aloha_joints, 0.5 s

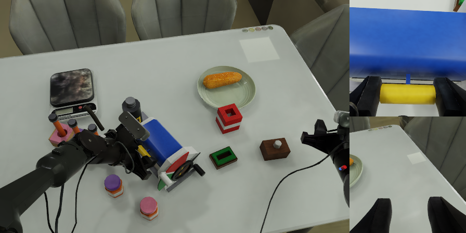R joints -26 68 -27 -7 -12 9, 317 -414 181, 85 -32 -43, -35 -93 -1, 34. L joints -27 108 -67 -51 29 75, 374 28 81, 31 -55 -78, -86 -50 1, 48. Camera 13 7 743, 57 -9 -82, -16 -99 0
[-0.471, 1.887, -1.163, -0.894, 0.504, 1.314, 0.49, -0.447, 1.190, -0.464, -0.130, -0.213, 0.152, 0.35]

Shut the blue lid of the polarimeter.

[-0.471, 1.906, -1.152, -0.893, 0.502, 1.325, 0.37, -0.447, 1.190, -0.464, -0.130, -0.213, 0.152, 0.35]
